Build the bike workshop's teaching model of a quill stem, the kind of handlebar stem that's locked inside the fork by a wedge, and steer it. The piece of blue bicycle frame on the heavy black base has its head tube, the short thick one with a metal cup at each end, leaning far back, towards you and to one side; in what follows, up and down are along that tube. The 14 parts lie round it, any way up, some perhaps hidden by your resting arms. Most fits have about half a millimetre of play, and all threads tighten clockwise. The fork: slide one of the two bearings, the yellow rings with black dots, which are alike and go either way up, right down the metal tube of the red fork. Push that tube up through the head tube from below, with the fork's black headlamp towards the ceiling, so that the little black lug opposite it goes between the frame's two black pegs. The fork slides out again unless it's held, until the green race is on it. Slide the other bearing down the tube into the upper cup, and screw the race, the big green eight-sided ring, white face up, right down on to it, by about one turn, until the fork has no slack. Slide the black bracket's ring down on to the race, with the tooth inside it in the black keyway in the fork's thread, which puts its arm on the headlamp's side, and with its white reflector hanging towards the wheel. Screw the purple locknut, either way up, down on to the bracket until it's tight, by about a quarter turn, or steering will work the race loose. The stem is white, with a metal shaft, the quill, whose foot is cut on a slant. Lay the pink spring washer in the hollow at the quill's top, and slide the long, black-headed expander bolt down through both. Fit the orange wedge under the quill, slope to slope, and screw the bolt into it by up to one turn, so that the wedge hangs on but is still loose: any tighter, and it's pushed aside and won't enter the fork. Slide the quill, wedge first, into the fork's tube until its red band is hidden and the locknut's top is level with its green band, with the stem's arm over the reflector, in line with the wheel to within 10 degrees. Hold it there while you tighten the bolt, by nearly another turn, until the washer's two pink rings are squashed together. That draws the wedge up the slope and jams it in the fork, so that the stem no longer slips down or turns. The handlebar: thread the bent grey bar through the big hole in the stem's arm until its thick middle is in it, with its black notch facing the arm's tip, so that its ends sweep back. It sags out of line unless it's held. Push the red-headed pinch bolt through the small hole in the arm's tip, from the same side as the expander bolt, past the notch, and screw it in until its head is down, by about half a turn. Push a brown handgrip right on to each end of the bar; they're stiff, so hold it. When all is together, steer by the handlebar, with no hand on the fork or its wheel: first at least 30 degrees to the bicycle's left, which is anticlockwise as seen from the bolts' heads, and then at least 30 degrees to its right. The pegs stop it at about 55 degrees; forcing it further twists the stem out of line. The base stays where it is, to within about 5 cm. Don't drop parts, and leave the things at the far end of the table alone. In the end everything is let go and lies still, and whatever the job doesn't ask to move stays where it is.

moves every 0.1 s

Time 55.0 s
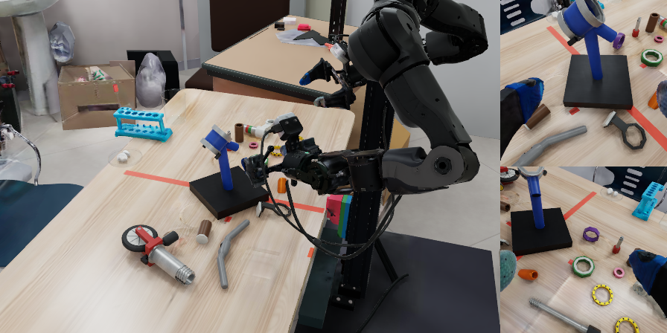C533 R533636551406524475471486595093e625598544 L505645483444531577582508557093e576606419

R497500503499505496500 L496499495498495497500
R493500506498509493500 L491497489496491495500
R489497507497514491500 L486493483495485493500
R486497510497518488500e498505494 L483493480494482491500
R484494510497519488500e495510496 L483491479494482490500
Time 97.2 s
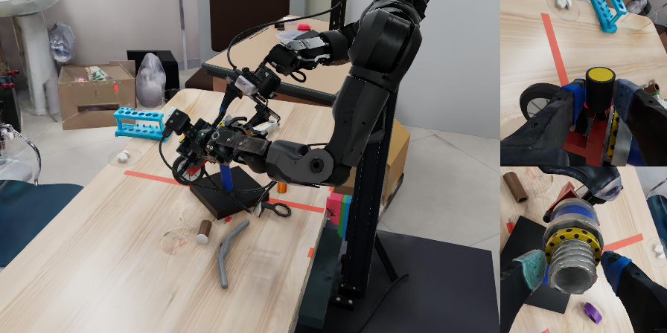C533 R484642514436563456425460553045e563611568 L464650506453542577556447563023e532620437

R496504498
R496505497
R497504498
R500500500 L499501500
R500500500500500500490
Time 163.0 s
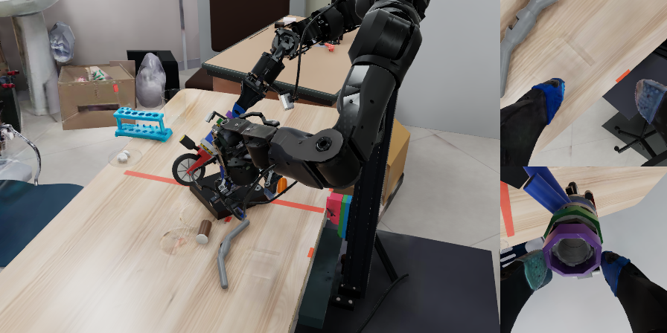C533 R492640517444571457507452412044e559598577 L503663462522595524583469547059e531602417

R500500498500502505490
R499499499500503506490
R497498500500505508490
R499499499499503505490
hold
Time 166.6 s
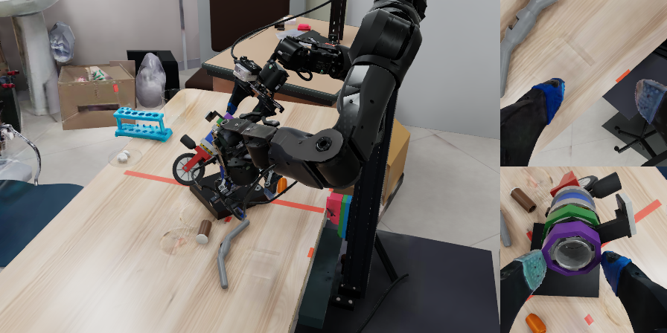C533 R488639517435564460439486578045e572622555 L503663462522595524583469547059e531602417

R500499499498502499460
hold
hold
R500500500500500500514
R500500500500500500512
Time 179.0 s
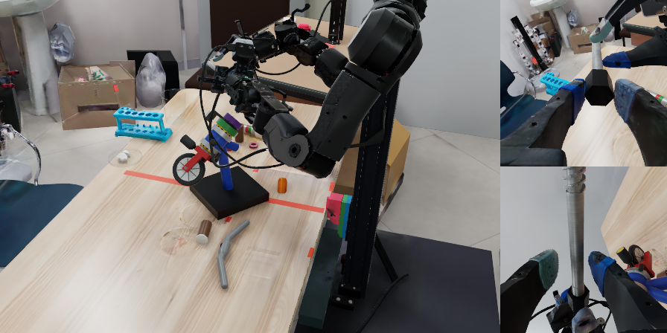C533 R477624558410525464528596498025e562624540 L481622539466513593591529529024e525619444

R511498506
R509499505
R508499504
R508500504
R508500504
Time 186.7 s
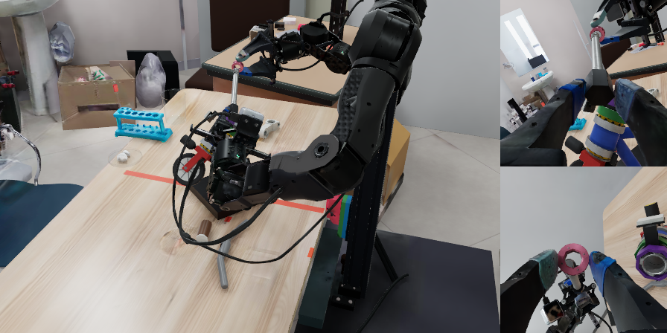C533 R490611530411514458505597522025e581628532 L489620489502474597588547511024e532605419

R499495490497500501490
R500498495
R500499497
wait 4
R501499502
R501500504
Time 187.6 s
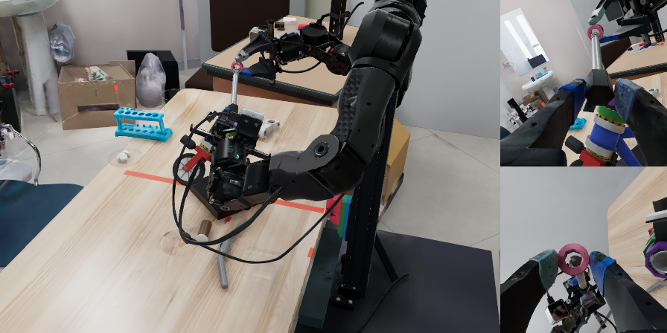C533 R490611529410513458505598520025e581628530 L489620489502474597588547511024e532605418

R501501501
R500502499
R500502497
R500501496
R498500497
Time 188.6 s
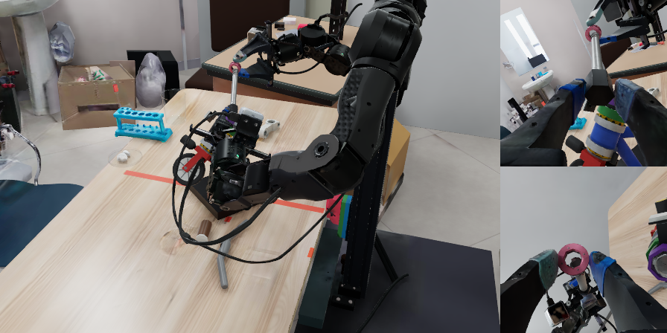C533 R488611527410513457504598521025e580628532 L488620489502474597588547511024e532605418

R498499499501497499490
R498500499501495498490
R499500498502493498490
R500500498501492498490
R501500498501492498490
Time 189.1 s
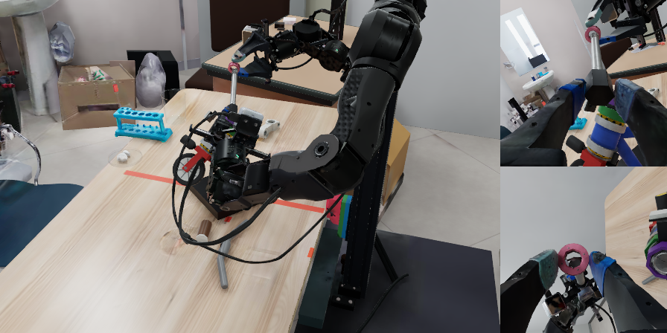C533 R488611527415517450505597524025e577627536 L488620489502474597588547511024e532605418

R501501498501493498490e490499502
R501501497501493498490e489499499
R501501497501493498490
R501501494500495499490
R501502492500497500490
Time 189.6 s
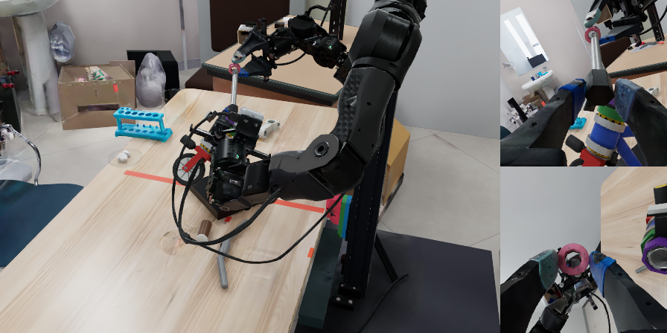C533 R487611526420520444505596527025e574627538 L488620488502475597587547511024e532605418

R501502491
R502502489
R503502486499497499490
R503502486498496499490 L502499501
R500500500500500500490 L502498502
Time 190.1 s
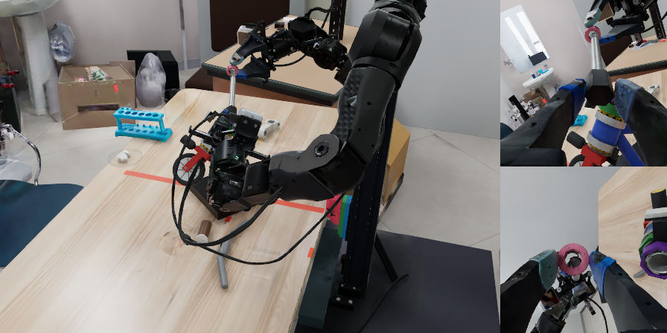C533 R487612526418521446506596528025e574627537 L488621488501476597588547511024e532605418

R500500500 L502498502
L502498502
L502498502
R501499503 L502498502
R501498506 L502498501
R500499506
R501499506499504501490
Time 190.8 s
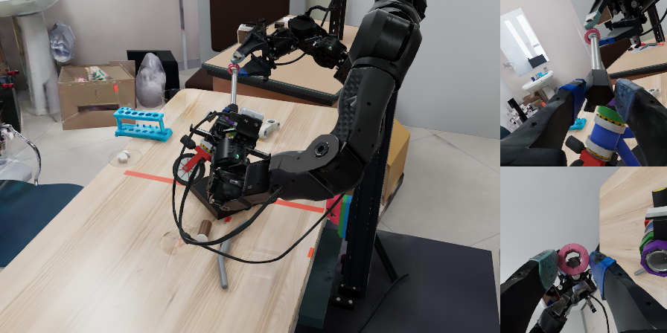C533 R487611527419520445505596527025e574627537 L489620489502474597588547511024e532605418

R502498508498507501490
R502500506498505501490 L499501499
R503499504497507502490 L497503499
R505499502496510503490 L497503499
R506499501496509502490 L498502499
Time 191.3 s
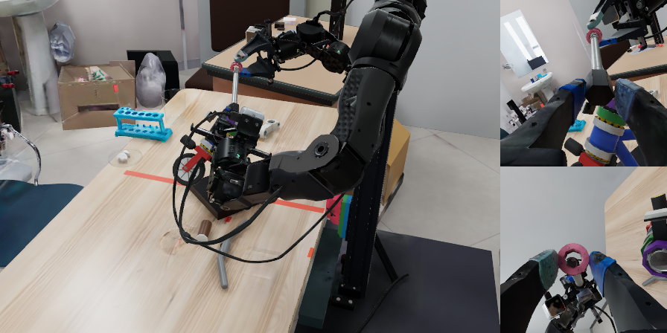C533 R489611528413515454505597522025e578628532 L489620489503474596588547510024e532605418

R504500502498505501490 L498502499
R501500503 L498501499
R500500502
R499499502
R499499502
R500500502
hold
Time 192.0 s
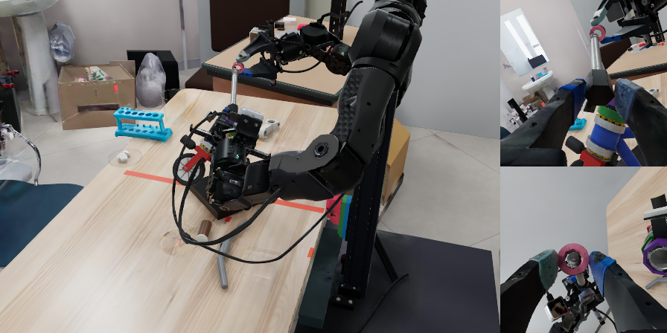C533 R490611528411514456505598520025e580628529 L489620489502474597588547511024e532605418

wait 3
R499500500
R498499500
R498500499
R498501497
R499501496
R499501494e503500506
R498501496e502500508
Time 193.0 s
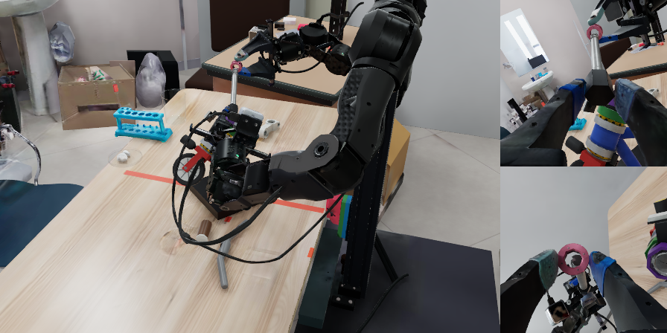C533 R489610528410513458504598521025e580628530 L489620489502474597588547511024e532605418

R498502496
R497501497
R497500498
R496500498
R496501498500498499490
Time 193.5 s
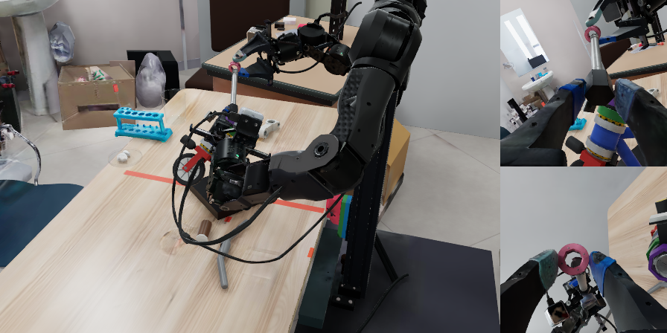C533 R488611527411513457505598521025e580628531 L488620489502474597588547511024e532605418

R497501498501496499490
R499500498501494499490
R500501497501493498490
R500501497501492497490
R501501497501492497490
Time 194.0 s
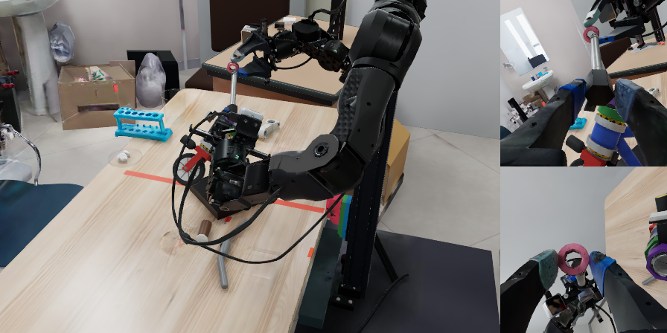C533 R487611527415516451505597523025e577628535 L488620489502474597588547511024e532605418

R502501496501492498490
R502502495501492498490e490499502
R503502495501491497490e489499501
R502502493500494498490
R501502490500497499490
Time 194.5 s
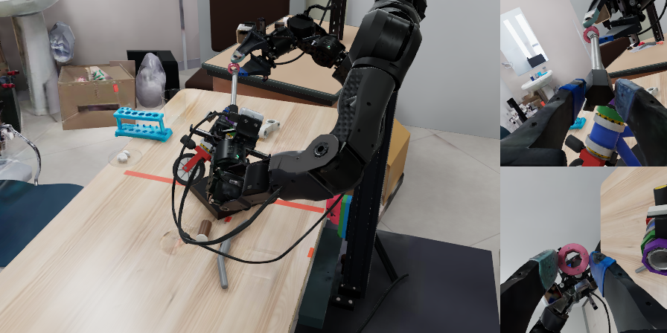C533 R487611527420521443506596527025e573627537 L488621489502475597588547510024e532605418

R502502489
R503503487499497499490
R503503485498496499490 L502499501
R504503484498496499490 L502499501
R500500500500500500490 L502499502
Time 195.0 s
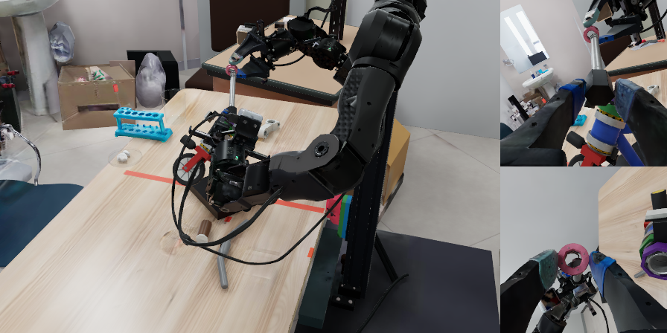C533 R486612526418521446506596528025e573627536 L488621488501476597588547511024e532605418

R500500500 L503498502
L503498502
R501501497 L502499502
R501501497 L502499501
R501501497
R501501497
R501501497
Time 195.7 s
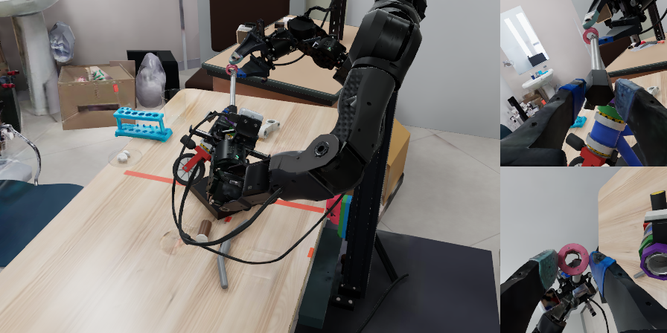C533 R486612527418521446506596528025e573627536 L488621488502475597588547511024e532605418

R501501497
R501500497
R501499501
R501498504
R500499505
R501499506499505501490
R503500507498508502490
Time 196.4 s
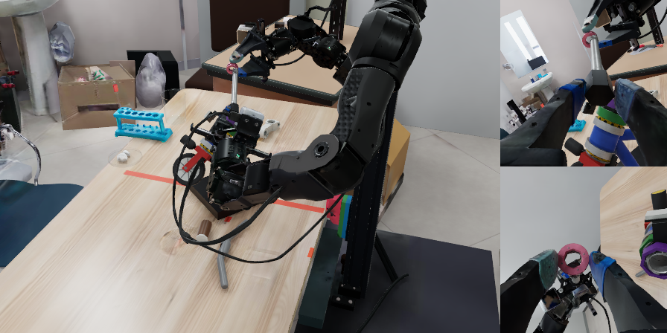C533 R486611527419520446506596527025e573627537 L489620489503473596588547510024e532605418

R506499505496511502490 L498502499
R507499504496512503490 L497503499
R505499504497509502490 L497503499
R502500504499505501490 L498502499
R500499505501503501490 L498501499
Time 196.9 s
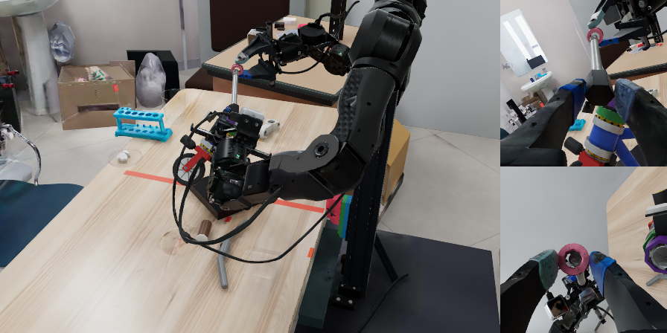C533 R489612527412515454506598520025e579628529 L489620489503474597588547510024e532605418

R500499505e503500504
R500498505
R500499504
R499499502
R499500502
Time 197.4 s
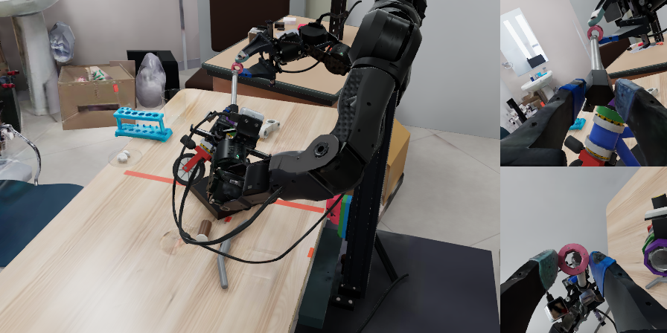C533 R489611528412514456506598521025e580628530 L489620489503475597588547510024e532605418

hold
hold
hold
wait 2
R500502502498500500490
R500503504497500500490
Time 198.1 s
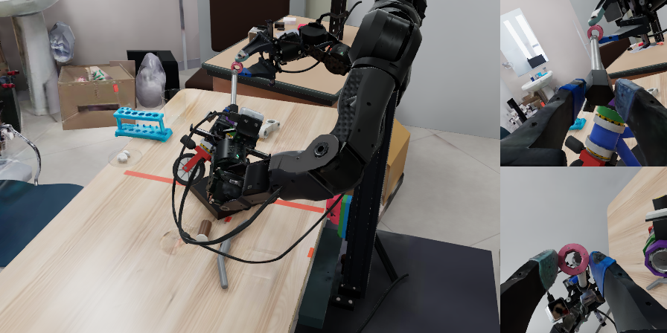C533 R489611529411513456505598520025e580628530 L489620489502474597588547510024e532605418

R500503502
R500503498
R500502496
R500501495
R498500496e501500504
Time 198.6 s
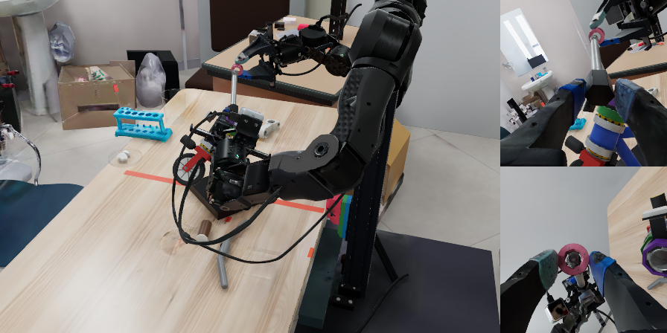C533 R489612528411514456506598519025e580627529 L489620489502474597588547510024e532605418

R497500497e500500506
R497500498
R497500499
R496499499500499500490
R496500499
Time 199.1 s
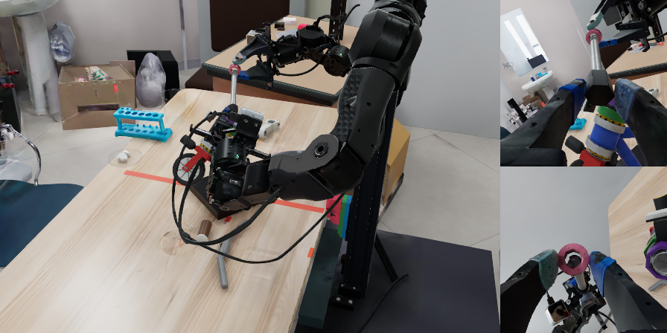C533 R488612527411513456505598519025e580628531 L489620489502474597588547511024e532605418

R497500499500496499490
R499500498501494499490
R499499499501494499490
R500500499501493498490
R501500498501493498490
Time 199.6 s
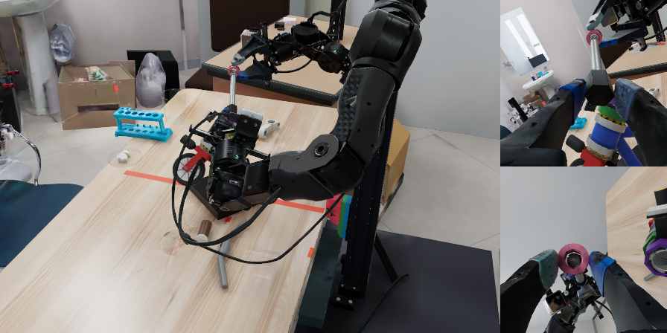C533 R487612526416517448506598521025e577627535 L488620488502474597588547511024e532605418

R501500499501493499490e490499503
R501501498501493499490e489499501
R500500499501494499490
R500500496501496499490
R500501495
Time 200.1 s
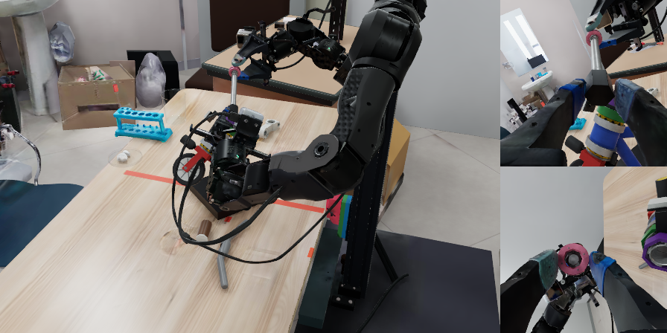C533 R488613525422519441506597524025e573627537 L489620489502474597587547510024e532605418

R500501494
R500501493
R500502492
R501502493
R501501493
